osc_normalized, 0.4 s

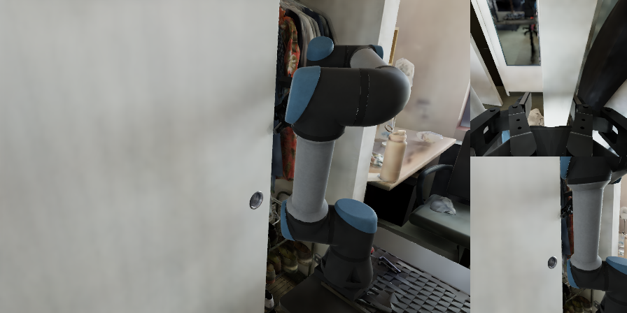R 289 57 429, -1 87 -50, 100 2 1, 47. Camera -342 732 702, 71 -59 -38, -64 -77 0

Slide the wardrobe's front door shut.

[0.004, -0.182, 0.000, 0.000, 0.000, 0.000, -0.12]
